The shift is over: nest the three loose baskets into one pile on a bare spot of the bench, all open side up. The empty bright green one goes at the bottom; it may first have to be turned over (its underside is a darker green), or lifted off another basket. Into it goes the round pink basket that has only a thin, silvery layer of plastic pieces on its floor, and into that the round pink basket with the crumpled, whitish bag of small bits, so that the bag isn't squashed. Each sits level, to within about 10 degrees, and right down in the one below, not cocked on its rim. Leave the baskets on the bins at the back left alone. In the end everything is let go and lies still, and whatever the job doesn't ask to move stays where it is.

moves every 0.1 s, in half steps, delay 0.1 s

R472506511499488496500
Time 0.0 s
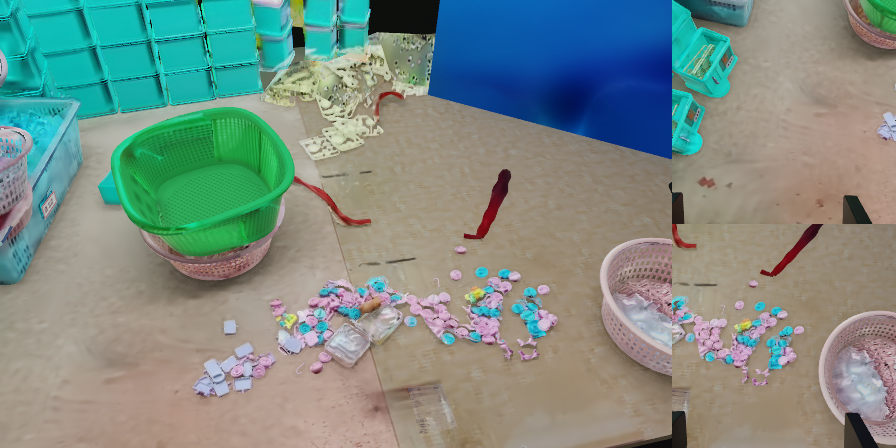C545 R587585340490589544598502519088e599536192 L410586303491590543598501518088e455537160

R442512521500476492500
R398520537500456485500
R366526553502442480500
R346530564502434478493
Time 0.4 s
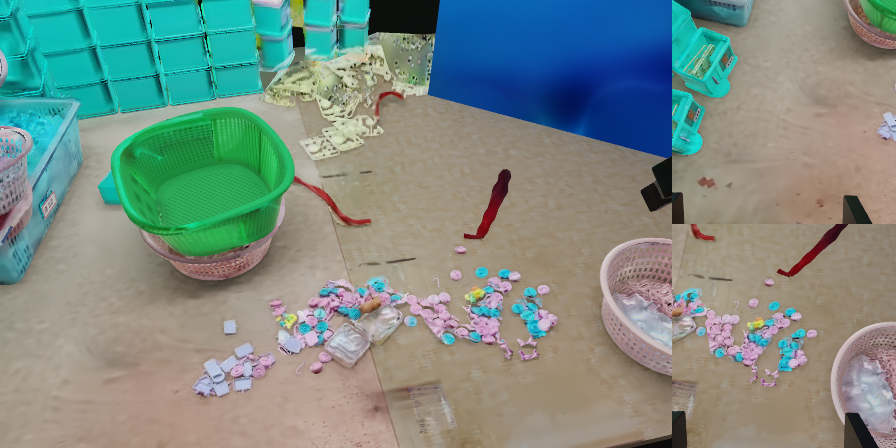C545 R579587342488590542595498531088e602533195 L410586303491590543598501518088e455537160

R338530570501430475493
R337528576501430475491
R337526580501430475500
R339526583501428473495
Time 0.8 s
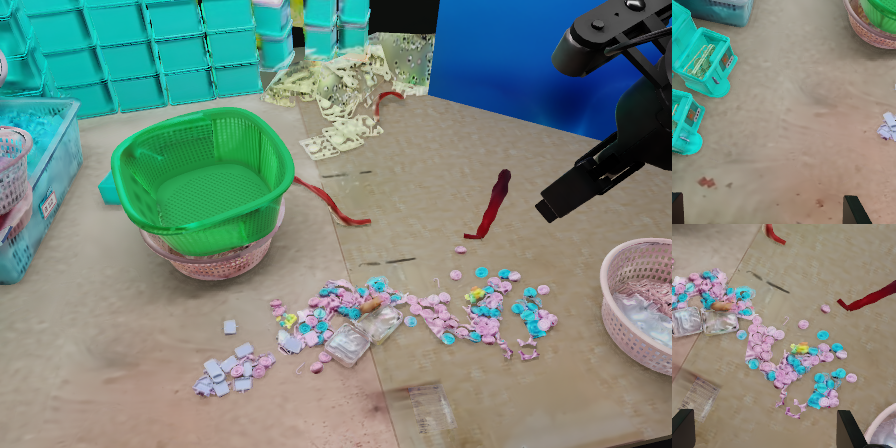C545 R555593348485591539579487561080e606523211 L410586303491590543598501518088e455537160

R338526584501428473500
R336526586501428473495
R335528588501428473500
R333528587501428473495
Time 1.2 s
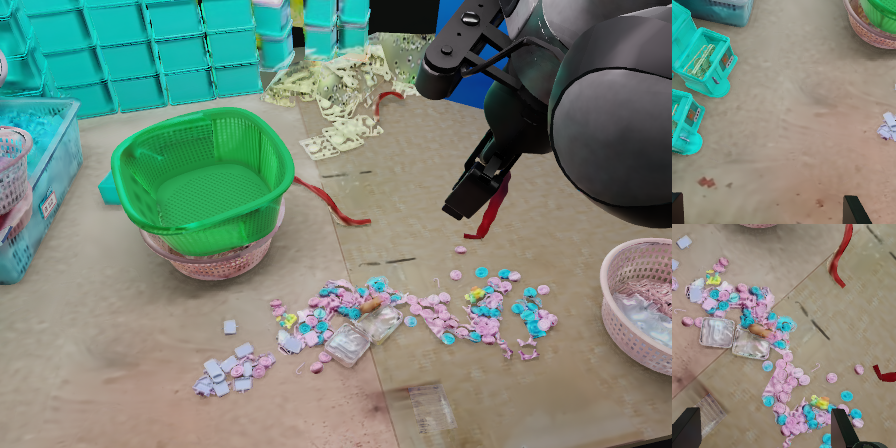C545 R532597356483593533550480584074e601513232 L410586303491590543598501518088e455537160

R333528589503428474500
R331528589503428474495
R331528589503428474500
R331530587503430474495
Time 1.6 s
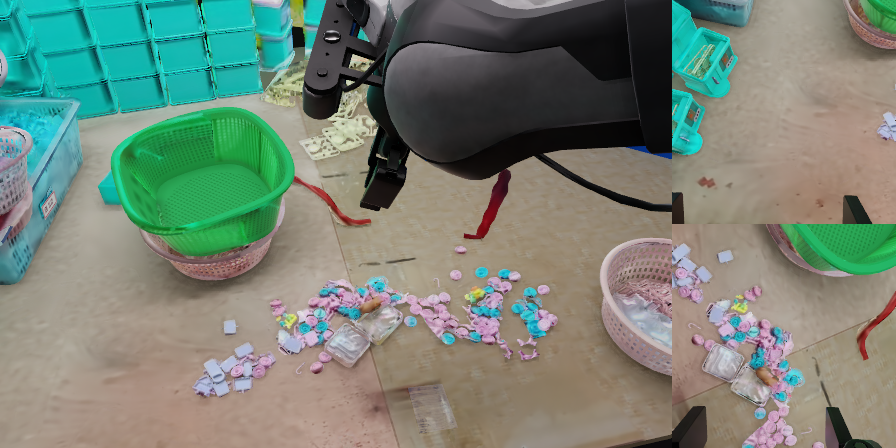C545 R509602365483595527515475596069e588510254 L410586303491590543598501518088e455537160

R332530585501430473500
R334536583502430471495
R334540583502430471500
R359558576502440478500
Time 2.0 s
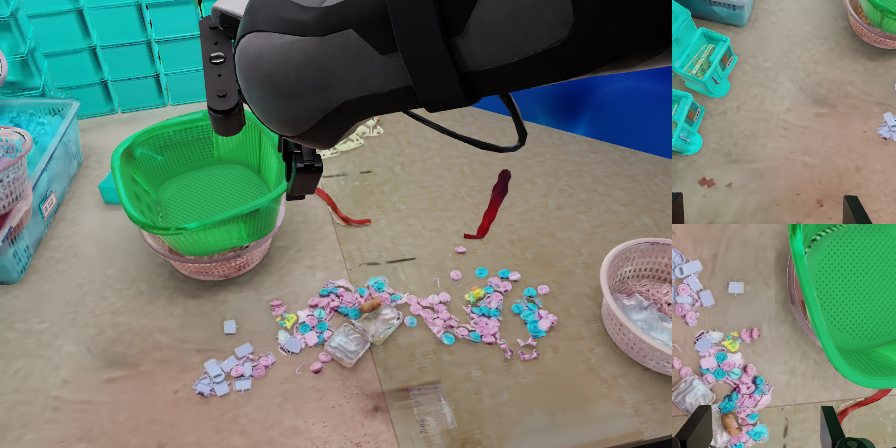C545 R485607374486596523478475594063e571514271 L410586303491590543598501518088e455537160

R382574570501452482500
R426574556501470488500
R459566542500484492500
R481536530502492494500
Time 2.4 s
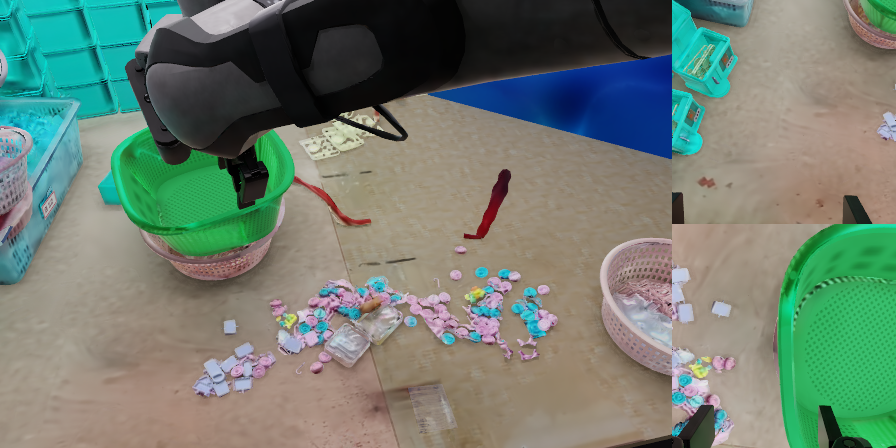C545 R469619381489597519456478587062e558523285 L410586303491590543598501518088e455537160

R489508522503494497500
R493488519504496499500
R494480515504496501500
R495482511
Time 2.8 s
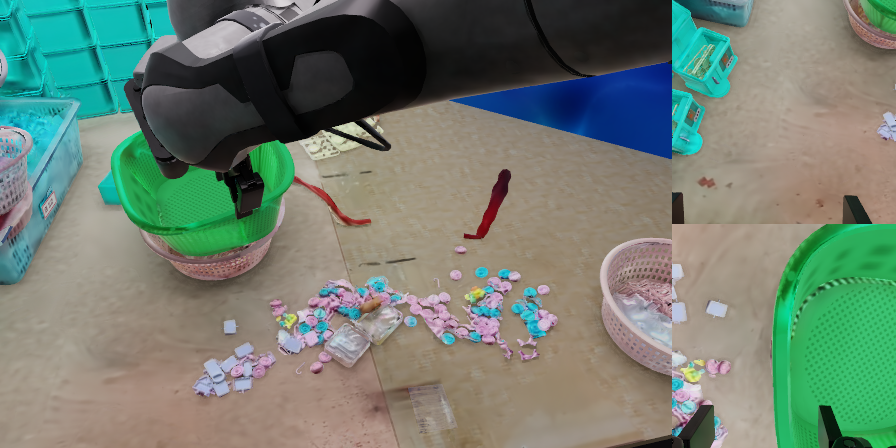C545 R468624383490598519455479587062e555526288 L410586303491590543598501518088e455537160

R497486510
R500490508
R501494504
R503498503
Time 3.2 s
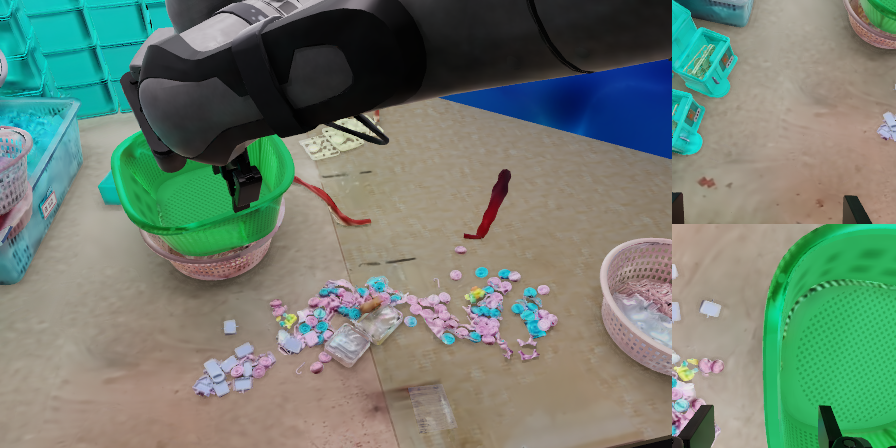C545 R467622384489597520454477586062e555526288 L410586303491590543598501518088e455537160

hold
hold
hold
hold
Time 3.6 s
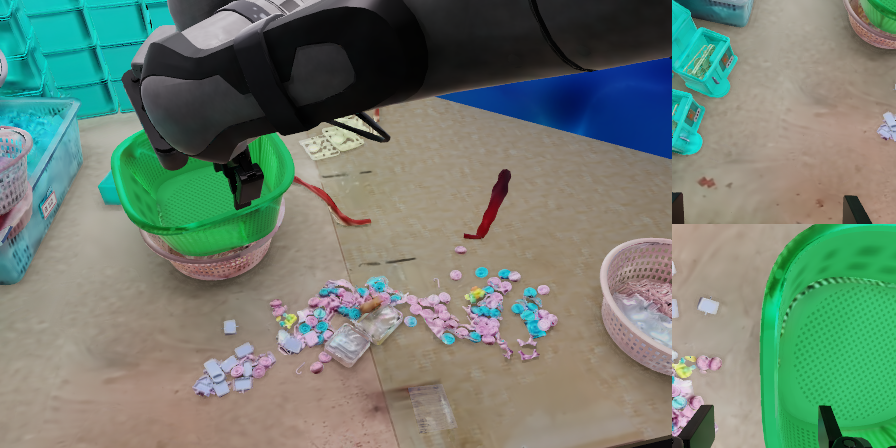C545 R467622385489597520453477585062e555526288 L410586303491590543598501518088e455537160

hold
hold
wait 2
R497524503500500500492
R491546508500500500492
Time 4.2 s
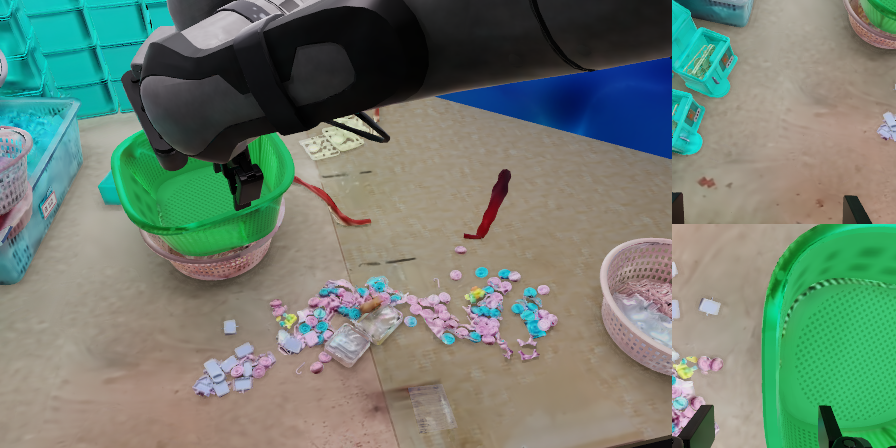C545 R467622384489597520453477585061e555526289 L410586303491590543598501518088e455537160

R485580515500502500486
R479604523500502500493
R475602528501502502494
R474592532
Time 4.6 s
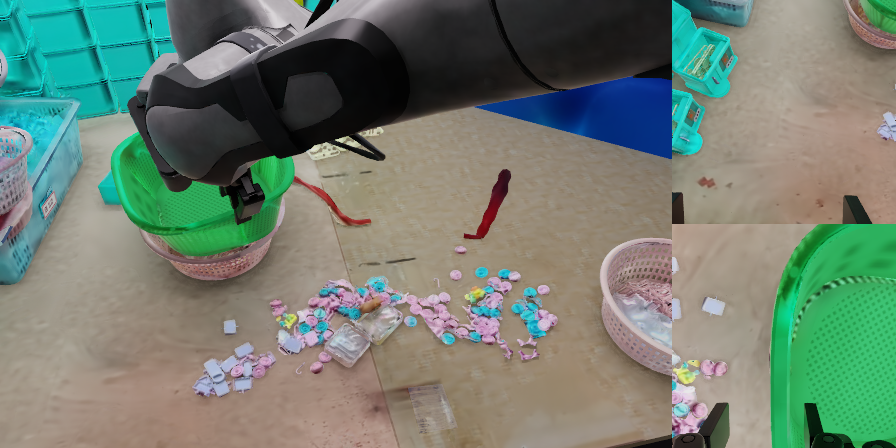C545 R467632384491598518452480586046e553529291 L410586303491590543598501518088e455537160

R477564531505504506500
R478542527505504506500
R481518522505504504500
R485504516505504504500
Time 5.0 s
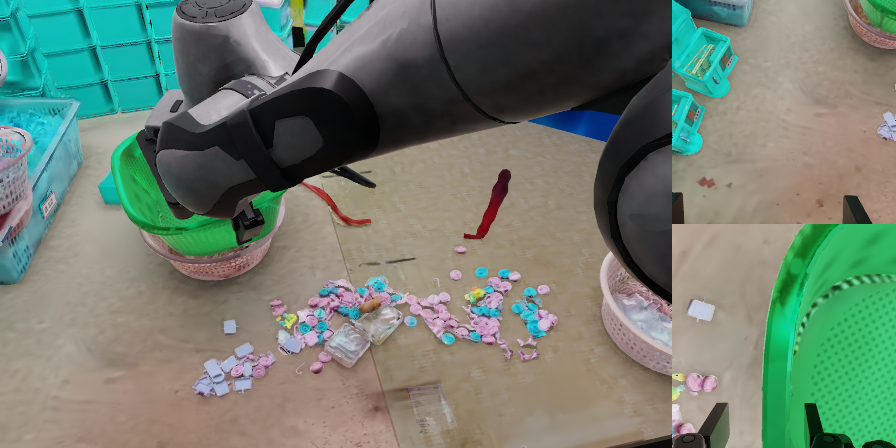C545 R466643387492598517452481586046e549534296 L410586303491590543598501518088e455537160

R486498513505504504460
R488498511505504506460
R489500509505504504460
R490500507505504504466
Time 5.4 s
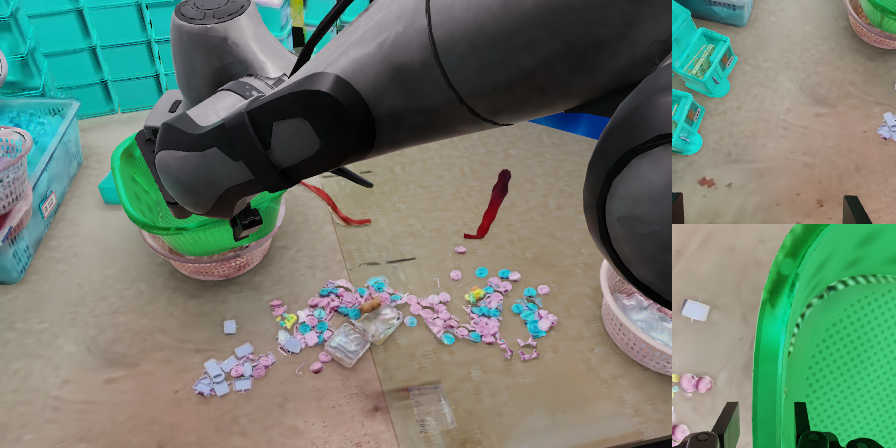C545 R465643388491598518452480585030e549535296 L410586303491590543598501518088e455537160

R492502506503504503475
R493502504501504502484
R496504501502502501493
R498504499
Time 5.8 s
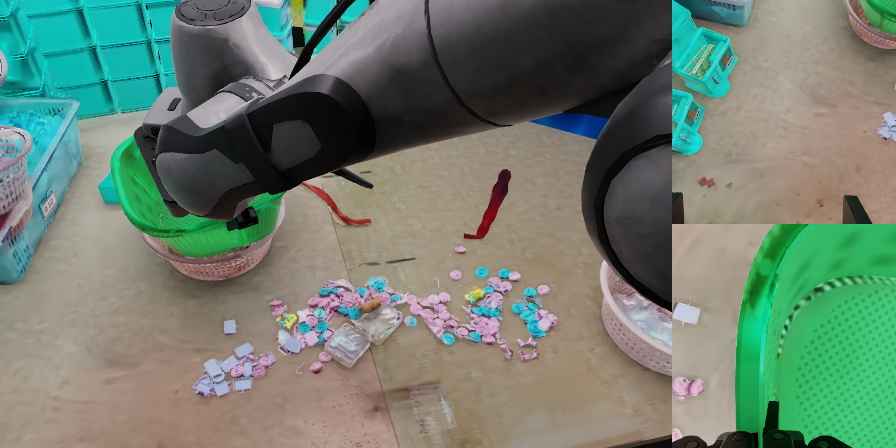C545 R464643389490598519453478586004e549535296 L410586303491590543598501518088e455537160

R498504499
R498504499
hold
hold
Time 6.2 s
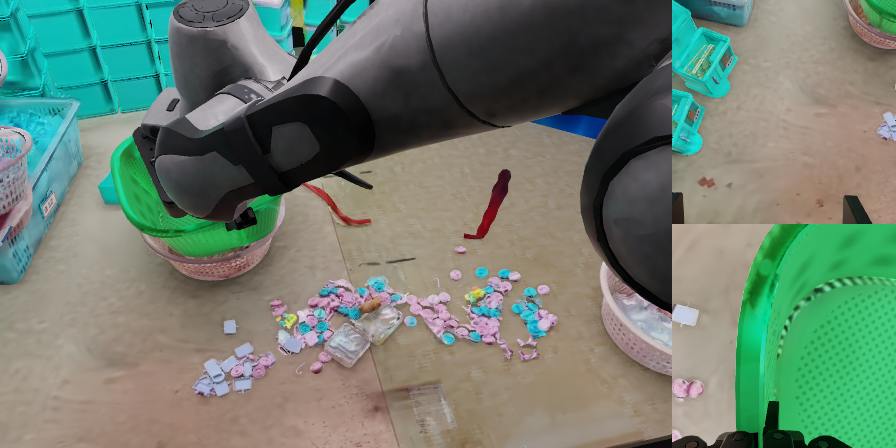C545 R464643389490598520454478586004e549535296 L410586303491590543598501518088e455537160

hold
hold
hold
hold
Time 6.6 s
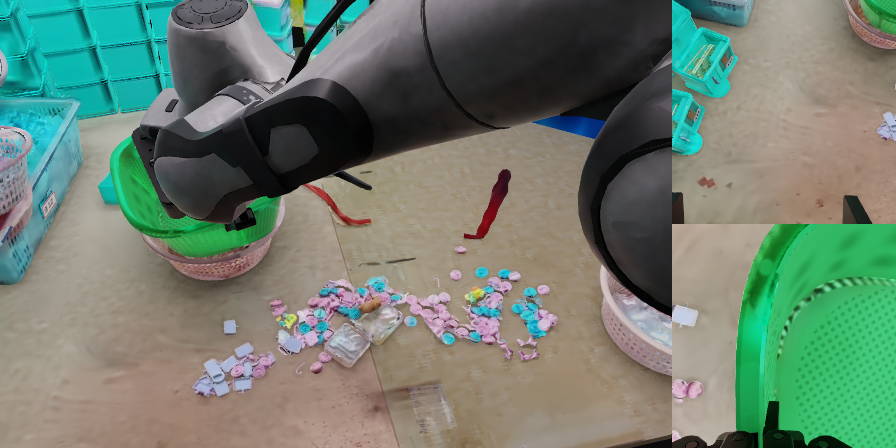C545 R464643389490597520454478586004e549535296 L410586303491590543598501518088e455537160

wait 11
R502476501
R502450501
R530422511
R560392522
R608394535
R648404543
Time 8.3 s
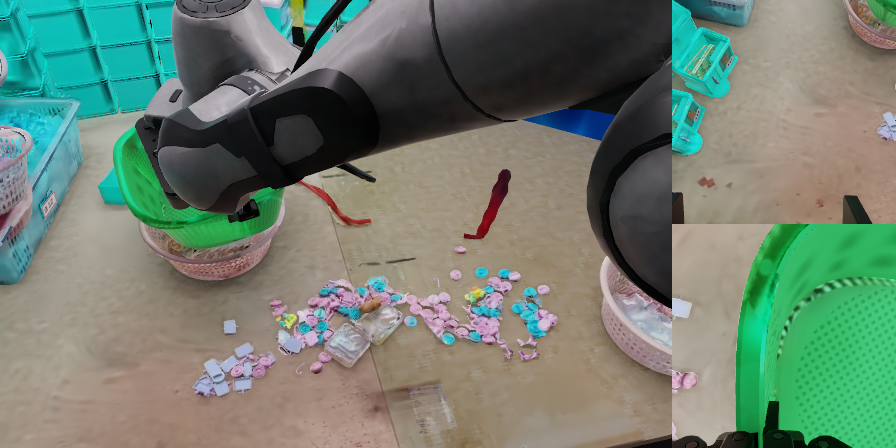C545 R466639392490597522455476586004e550534296 L410586303491590543598501518088e455537160

R676432540
R686454533494496500496
R684466526493496502496
R676470526494494505496
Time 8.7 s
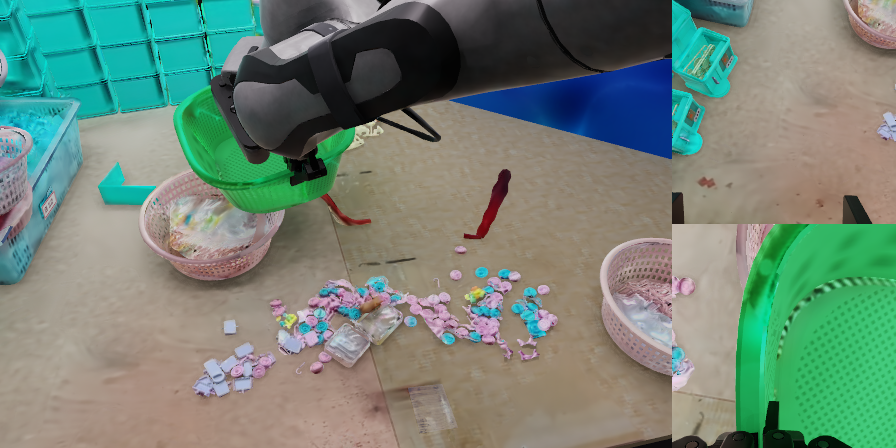C545 R490633403492597522455477586004e560529296 L410586303491590543598501518088e455537160

R667468527498494506496
R664466531500494506496
R661466532500494506496
R660466531500494506496
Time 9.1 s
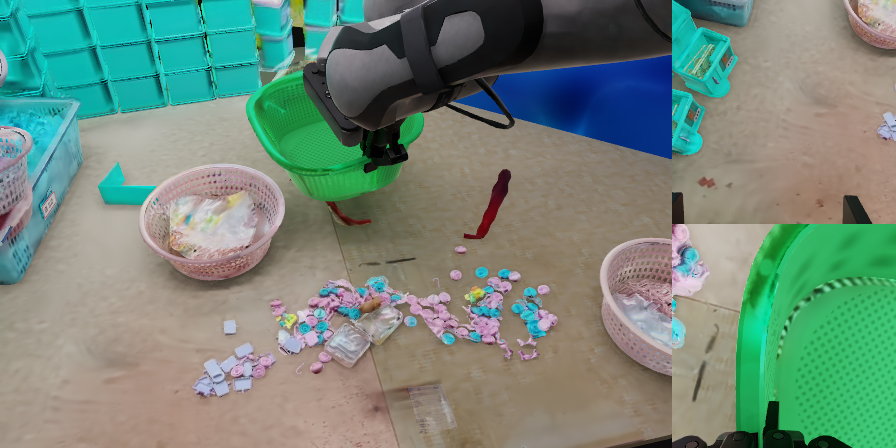C545 R517635412492598521455478587004e569526297 L410586303491590543598501518088e455537160

R656466535500494506496
R656466537500494506496
R636496533500494506496
R620526531500494506496
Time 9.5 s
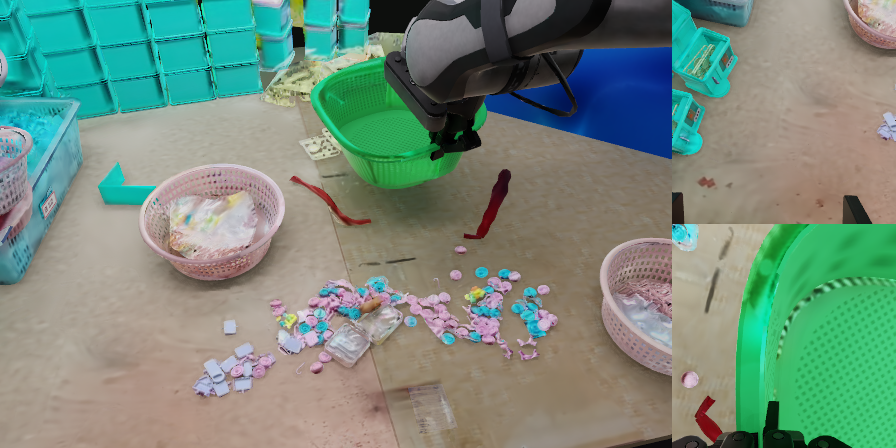C545 R544635419492598520455478587004e576526299 L410586303491590543598501518088e455537160

R568566517500494506496
R524596509502494507496
R493592502502494507496
R477572500502494507496
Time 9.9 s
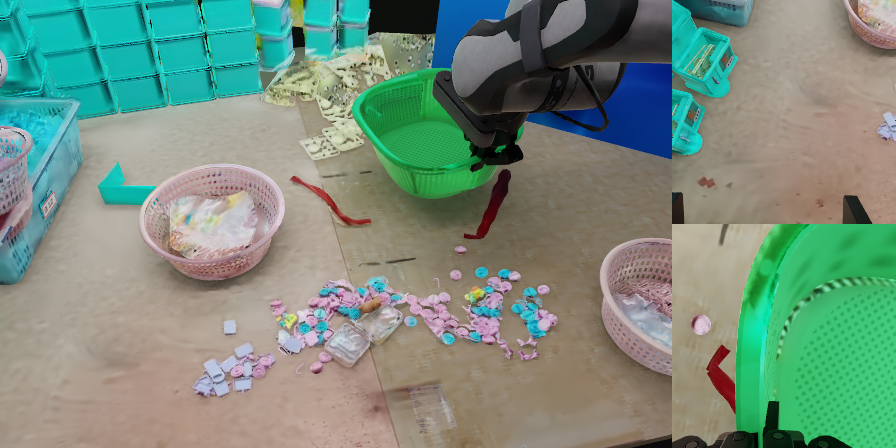C545 R559647422493598520455479586004e580529304 L410586303491590543598501518088e455537160

R477530500500496508496
R480494503502496509496
R482468503502496509496
R484460506502496507496
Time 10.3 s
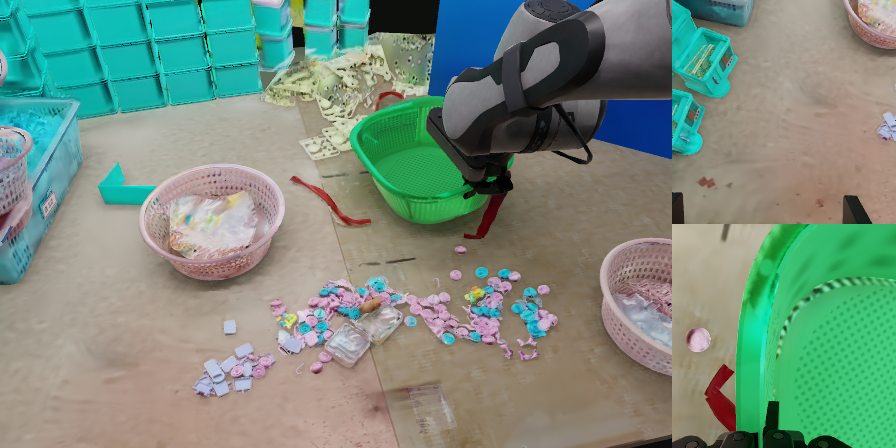C545 R558658422492598520454479586004e579533309 L410586303491590543598501518088e455537160

R484460504502496507496
R482460503502496507496
R485462502500496506496
R492470498
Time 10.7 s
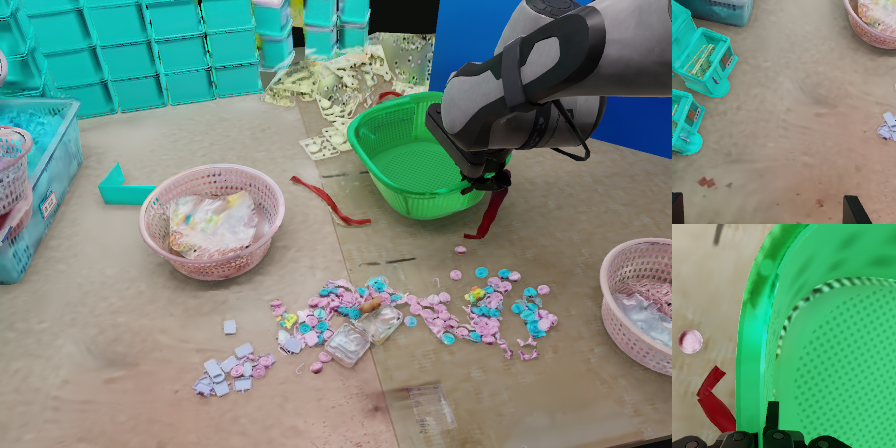C545 R556656423491597521454477586004e579533308 L410586303491590543598501518088e455537160

R500484494
R503496490
R503506490
R500508494
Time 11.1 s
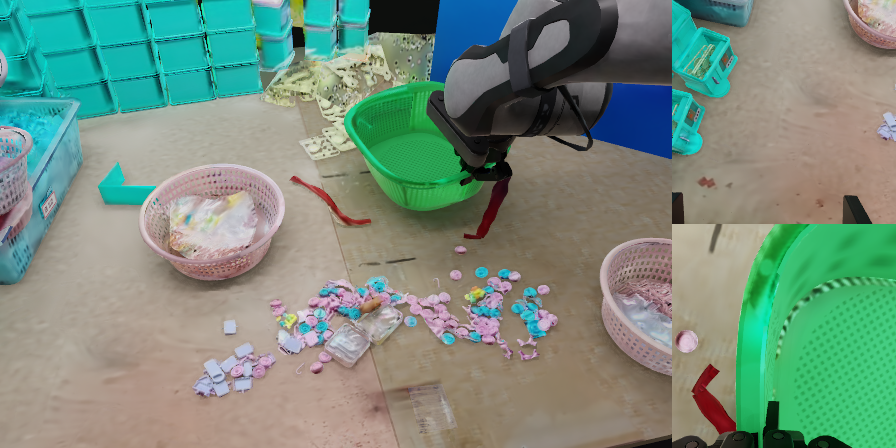C545 R556652423489597521453476585004e580531307 L410586303491590543598501518088e455537160

R499508496
R499506498
R500506500
R500506500
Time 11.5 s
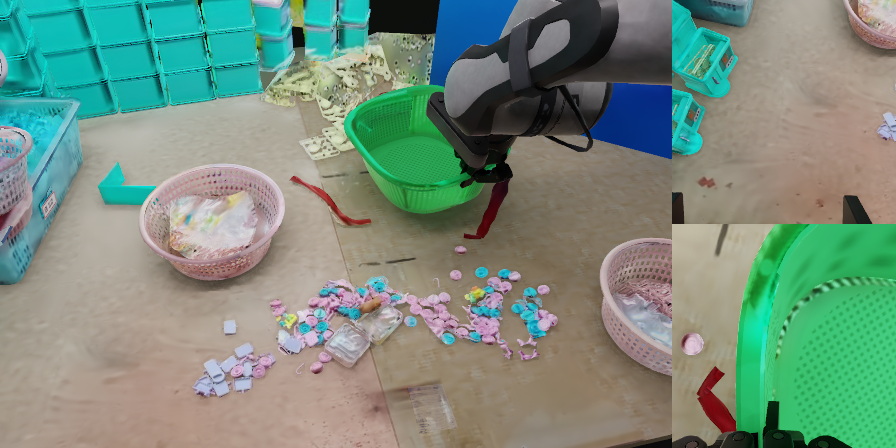C545 R556653422489597520453477585004e580531307 L410586303491590543598501518088e455537160

R500506500
R499504502
R499504502
R501502504
R501502504
R501500504
R501500504
R501500504
R501500504
R505510506499500498496
R508522507495500494496
R508528507495500494496
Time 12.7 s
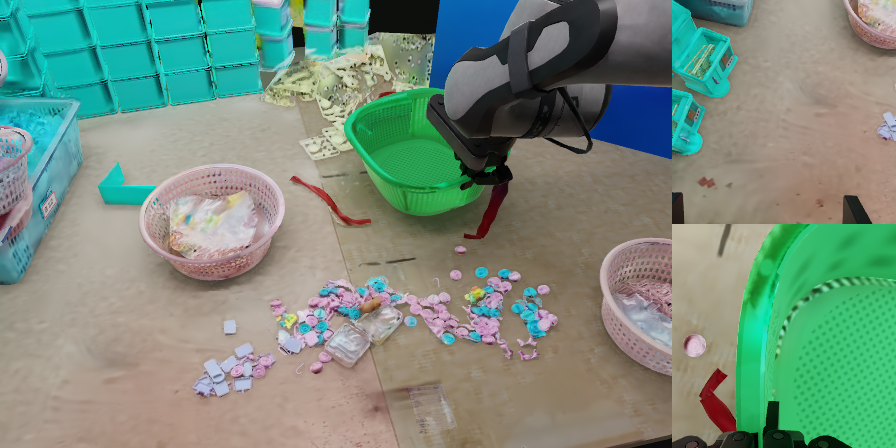C545 R556654422489597519453478585004e580532307 L410586303491590543598501518088e455537160

R508532509497500495496
R508528509
R505520510
R505510512
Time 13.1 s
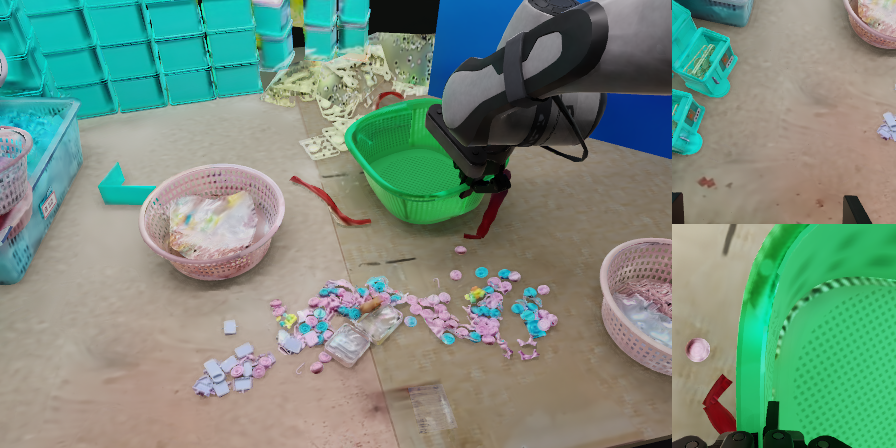C545 R556658421489598517453480586004e579534309 L410586303491590543598501518088e455537160

R507504512
R507500512501500496532
R505498512501500496532
R505498512501500496531
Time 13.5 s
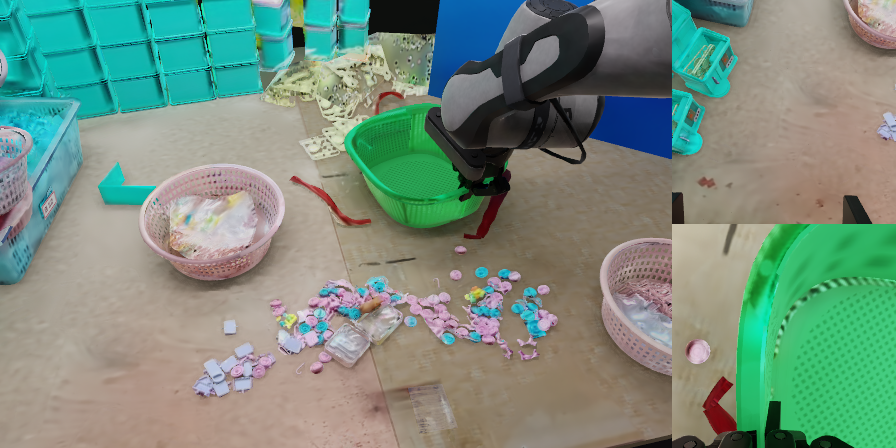C545 R556659421489598517453480586010e579534310 L410586303491590543598501518088e455537160

R506502508501500496522
R507504504499500496513
R506508502
R502508499
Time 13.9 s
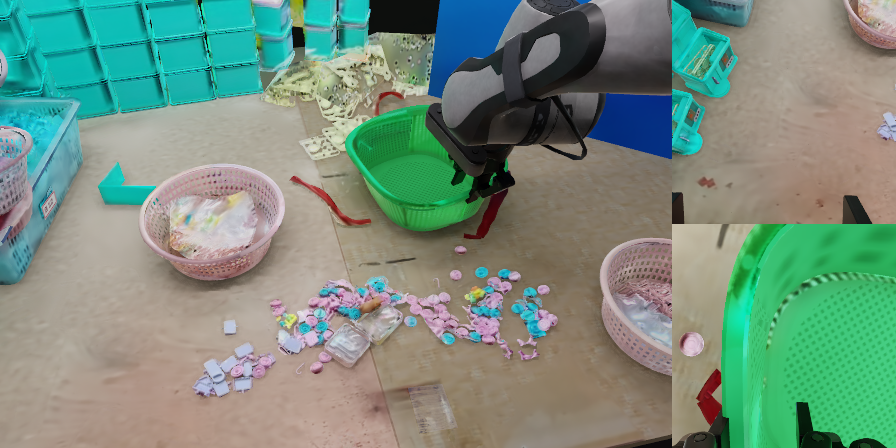C545 R557658423490598518452479585037e579534310 L410586303491590543598501518088e455537160

R499506498
R499504498
hold
hold
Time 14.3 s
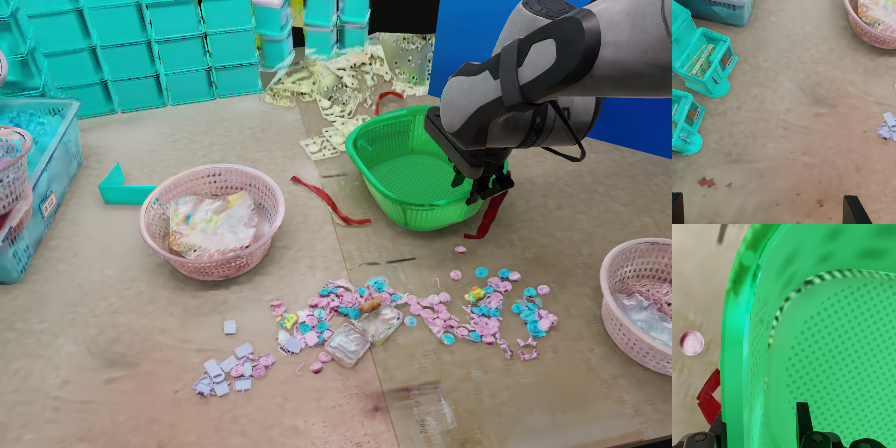C545 R557659423491598518452480586037e579535310 L410586303491590543598501518088e455537160

R501496498
R501498496
R501498496
R501498496
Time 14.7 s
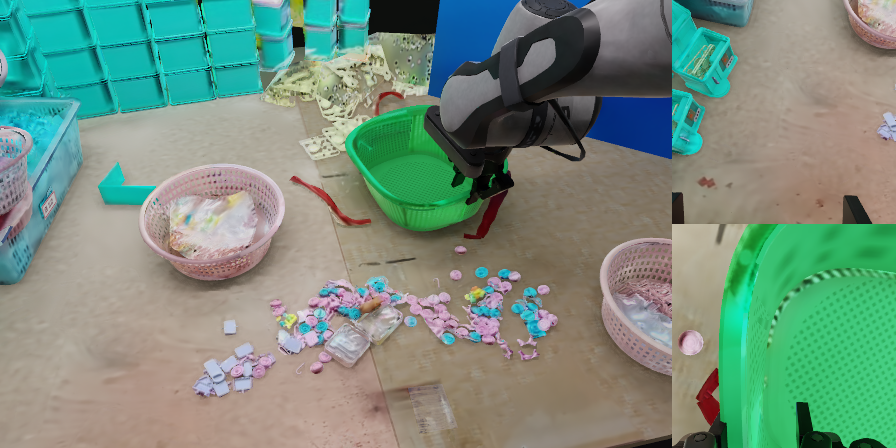C545 R557659423491598518453480586037e579535310 L410586303491590543598501518088e455537160

hold
hold
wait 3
R502488494500500500513
R503476490500500500513
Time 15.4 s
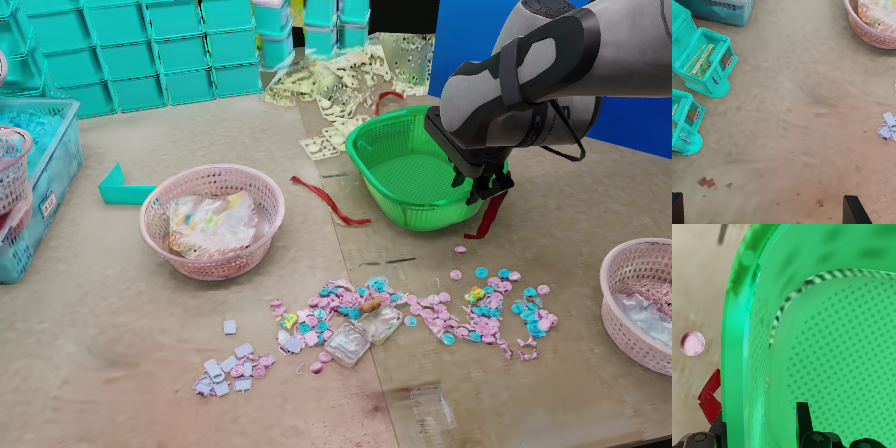C545 R557659423491598517453481586038e579535310 L410586303491590543598501518088e455537160

R506452485500500500511
R510428480
R512394474
R513370468
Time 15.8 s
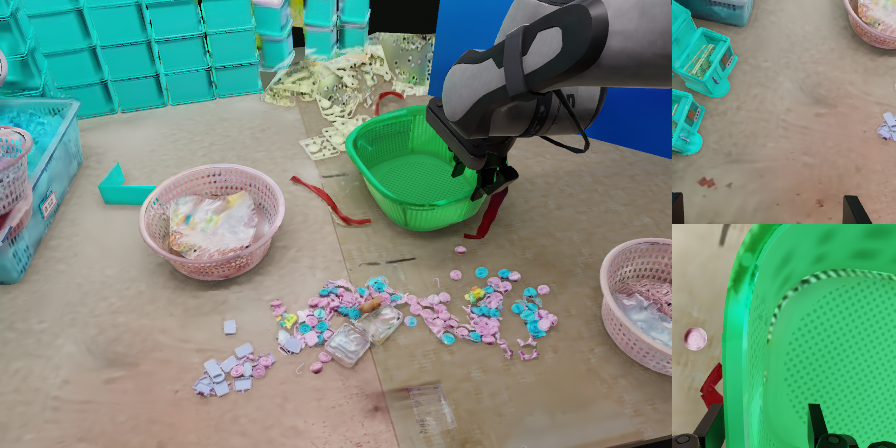C545 R557654423491598517453481586050e579533308 L410586303491590543598501518088e455537160

R523368450502516501500
R530378432502530501500
R543420408502548499500
R548460391502560499500
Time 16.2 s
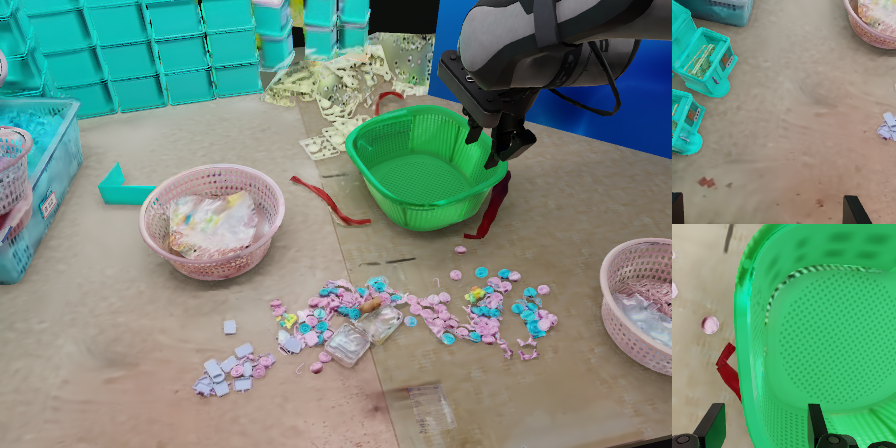C545 R560635420493598519461480590050e581525299 L410586303491590543598501518088e455537160

R548490383504566499500
R546502382506570500500
R545504386510570501500
R545500388510570501500
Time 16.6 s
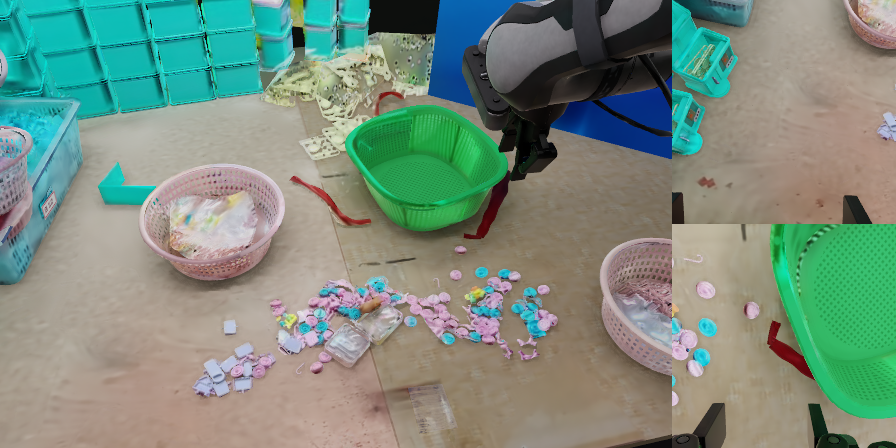C545 R568632407502598519492481598050e582517287 L410586303491590543598501518088e455537160

R544496390512570501505
R544494392512572501505
R542494391513572504506
R541494393513570504500
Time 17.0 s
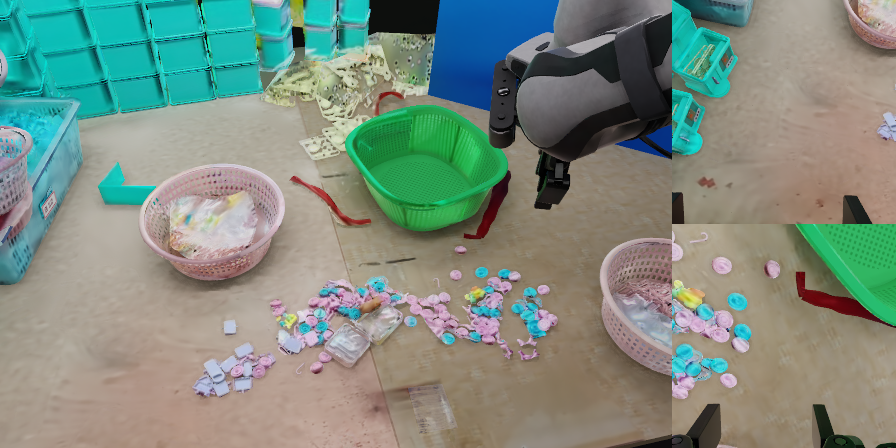C545 R577632393512597519528478594055e585513276 L410586303491590543598501518088e455537160

R541494393512570503500
R542494391512570503500
R544494390510570503500
R548494391508570500500
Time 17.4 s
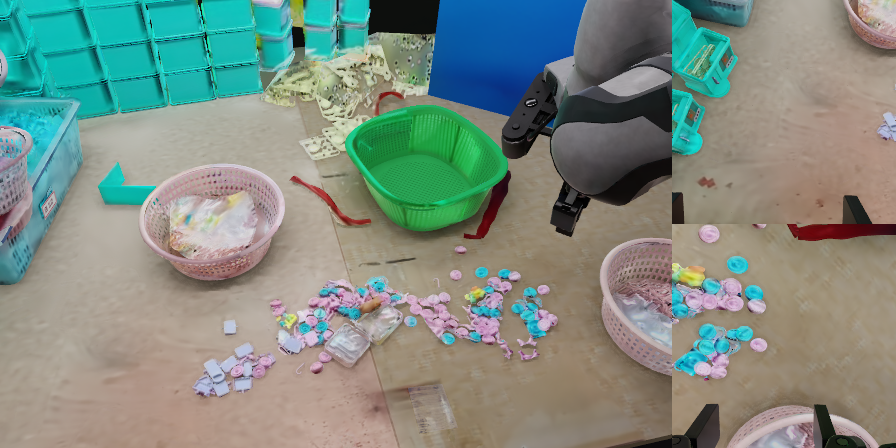C545 R583632379519597518560474576057e588511266 L410586303491590543598501518088e455537160

R550500392508570500500
R548504391508570500500
R544530406508560500500
R539554422506550500500
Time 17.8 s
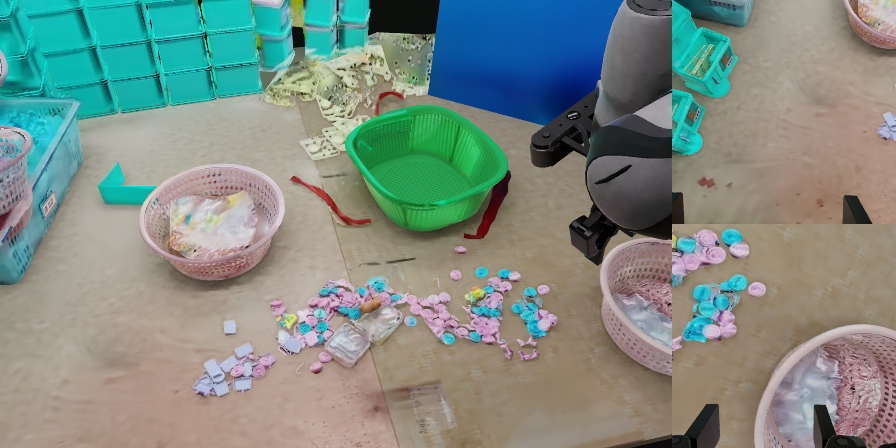C545 R591633366525596512583472549057e590509257 L410586303491590543598501518088e455537160

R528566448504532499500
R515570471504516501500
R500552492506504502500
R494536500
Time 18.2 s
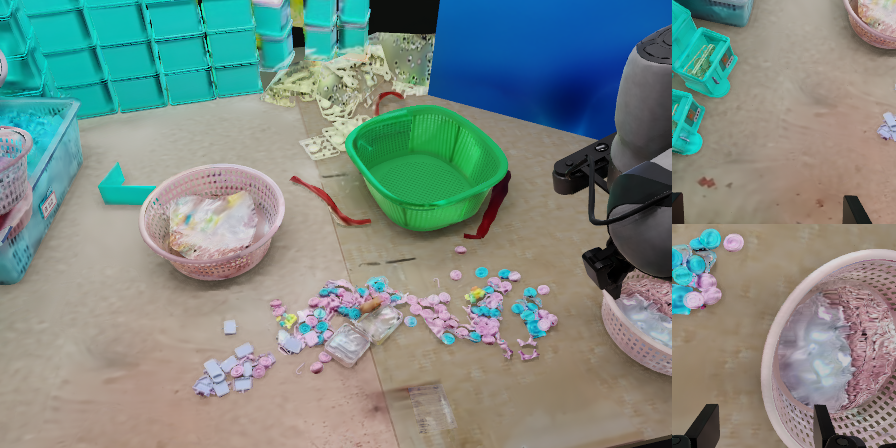C545 R597640357528596508590471533057e590509255 L410586303491590543598501518088e455537160

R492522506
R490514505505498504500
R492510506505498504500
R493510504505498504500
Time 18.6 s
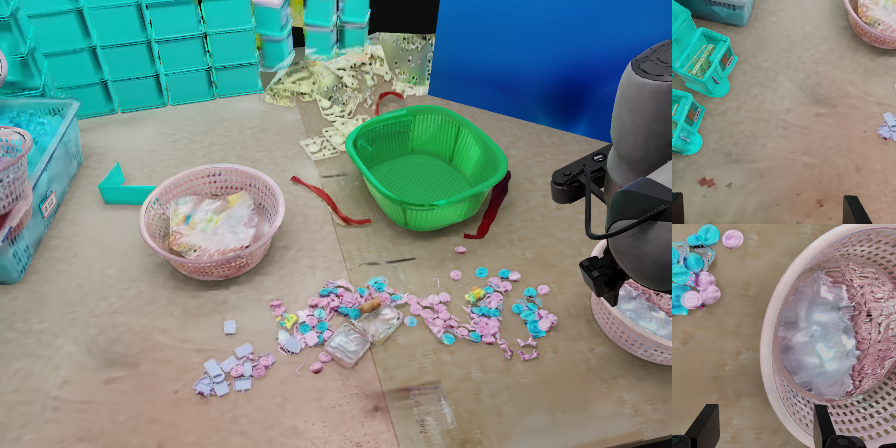C545 R597643357529596508590470532057e590509257 L410586303491590543598501518088e455537160

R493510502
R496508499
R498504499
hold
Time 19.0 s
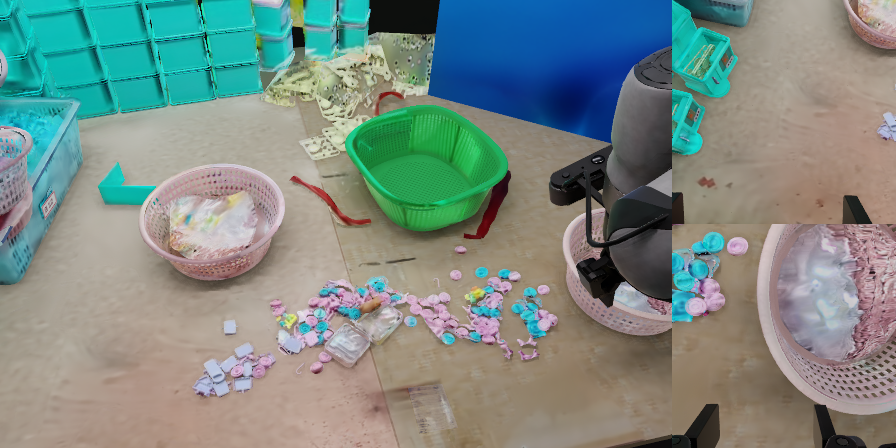C545 R596644357527596510590471532057e590509257 L410586303491590543598501518088e455537160

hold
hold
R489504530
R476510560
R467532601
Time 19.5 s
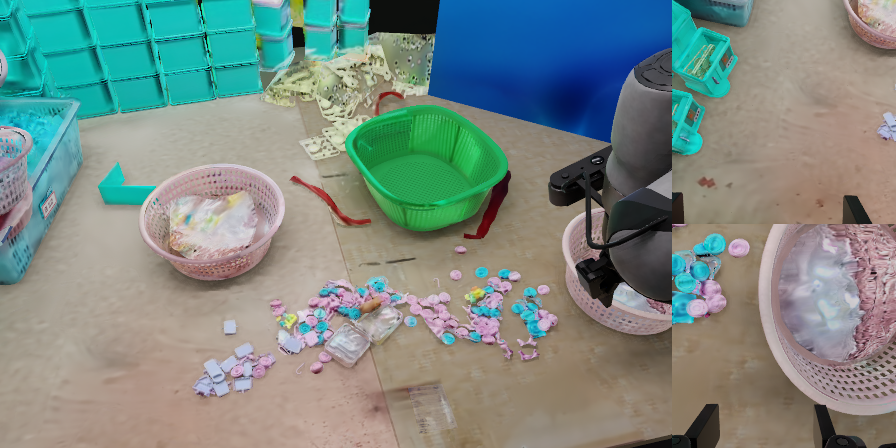C545 R595644358527596511590471532057e589510259 L410586303491590543598501518088e455537160

R458552630
R474582611496500499480
R493606583494500498480
R510606553494500498482
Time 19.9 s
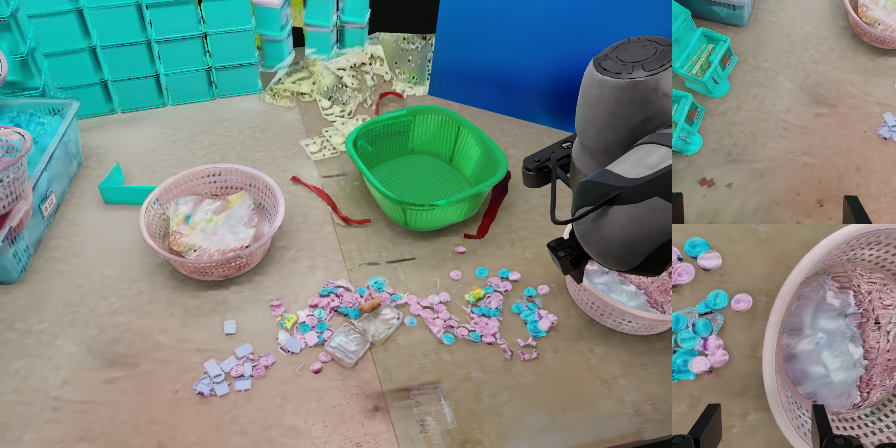C545 R591649371526596512590471532050e587512272 L410586303491590543598501518088e455537160

R521594535496502499491
R525566528
R524542526
R517520521
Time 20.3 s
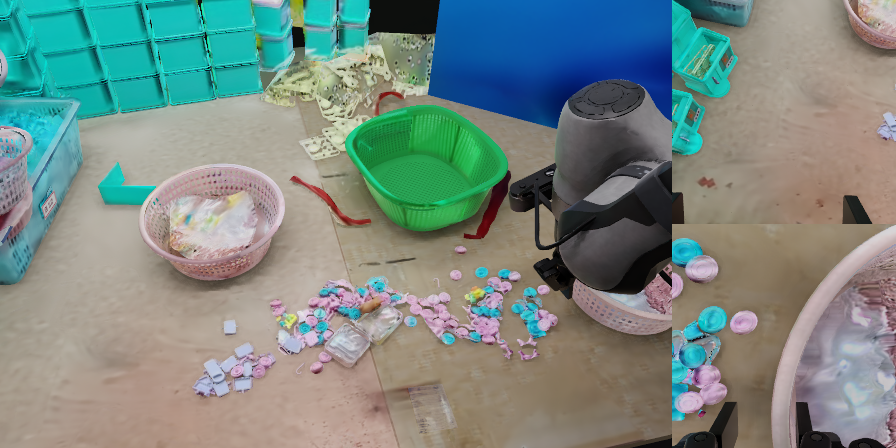C545 R592664374526596509590473533036e586517287 L410586303491590543598501518088e455537160

R511504520
R508498517501500496464
R508494515501500496464
R509496513501500496467
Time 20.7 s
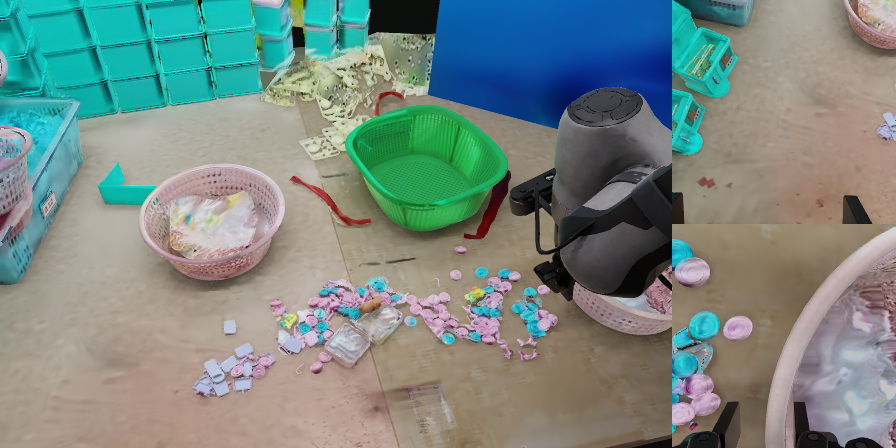C545 R593666375526596509590472533029e586519289 L410586303491590543598501518088e455537160

R507496510501500498476
R506498508499500498485
R502498507499500498487
R501498504499500498487
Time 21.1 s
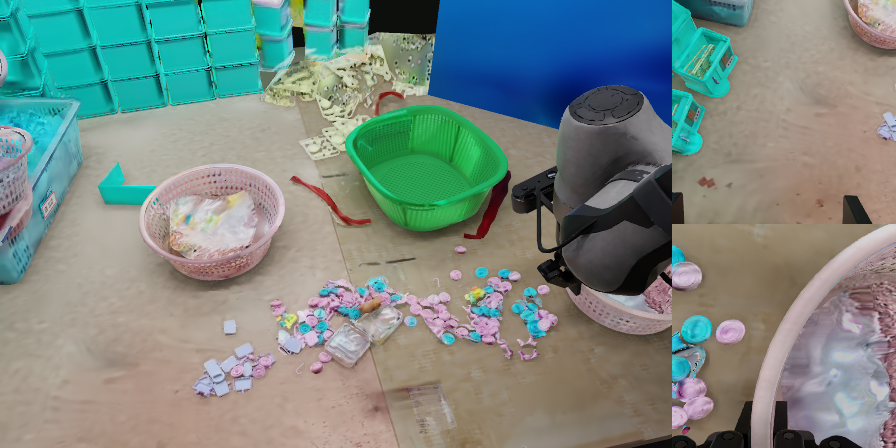C545 R594665377526596510590472532013e586519290 L410586303491590543598501518088e455537160

R499498502499500498487
hold
R503498497
R503498497
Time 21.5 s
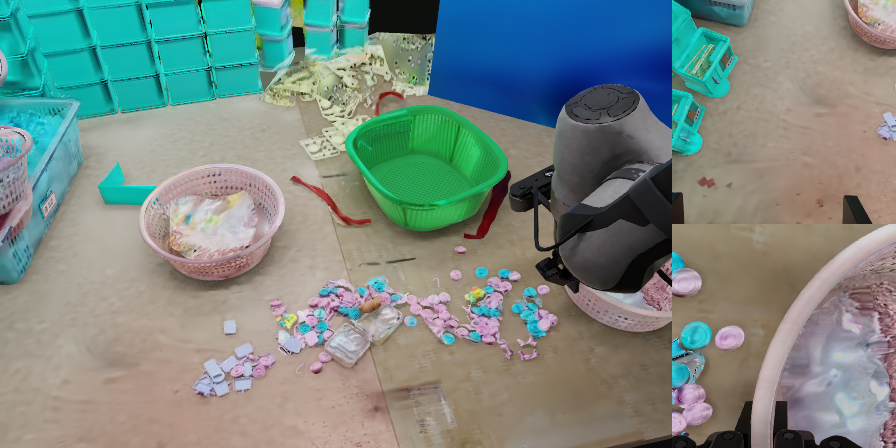C545 R594665377527596510590471533013e586519290 L410586303491590543598501518088e455537160

R503498497
hold
hold
hold
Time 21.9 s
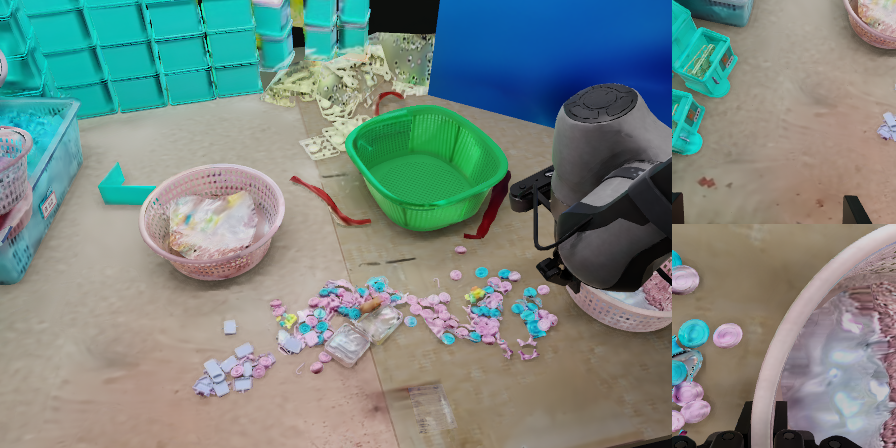C545 R594665377528596510590471533013e586519290 L410586303491590543598501518088e455537160

hold
R499472498
R499446498
R499402498
R495366496
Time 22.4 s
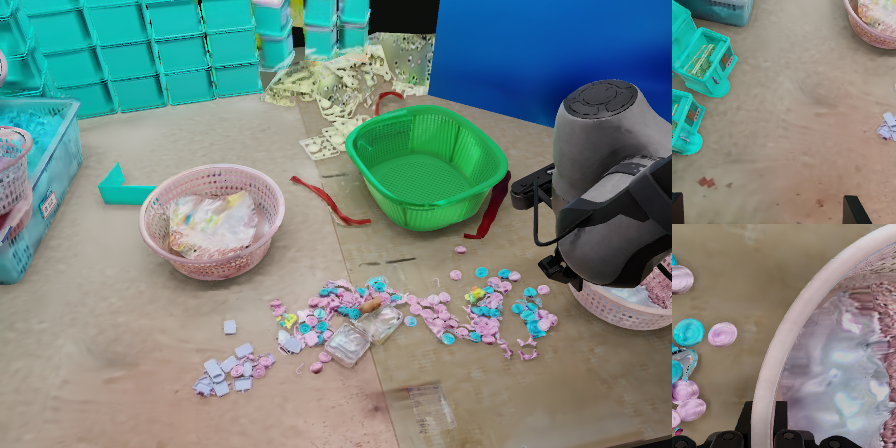C545 R595663378529595509590470532013e586518288 L410586303491590543598501518088e455537160

R492342493
R489332488501494504490
R471340498501486504490
R454352509499478504490
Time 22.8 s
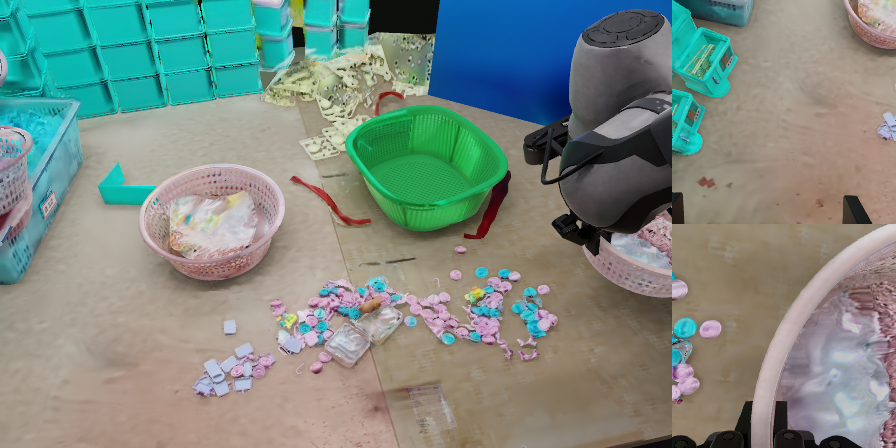C545 R595643379529595509590469530013e587513277 L410586303491590543598501518088e455537160

R411402541499462504490
R378450569497450503490
R355490591497440503490
R345516603493438502490
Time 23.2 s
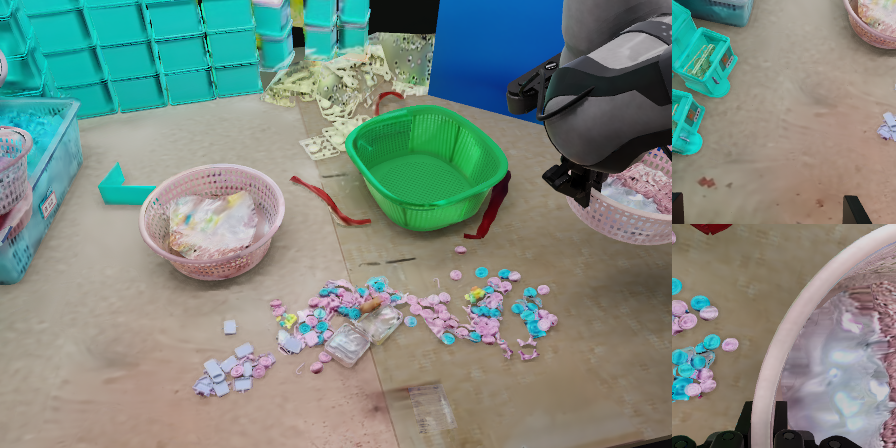C545 R584626385527595516584468544013e586511270 L410586303491590543598501518088e455537160

R346528616493436502490
R345530626494436505490
R345528632496434505490
R344526636498434506490
